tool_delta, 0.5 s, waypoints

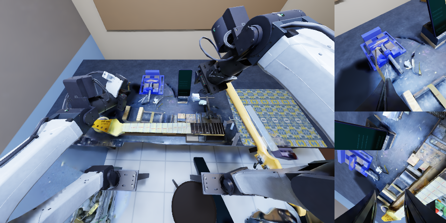R 120 316 291, -25 91 34, 36 42 -84, 37. L -189 380 320, 39 49 78, 84 15 -52, 2. Camera 570, -2 87 50, 100 2 0

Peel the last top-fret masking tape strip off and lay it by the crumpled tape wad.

R516515487500515509501 L457437481512477476498
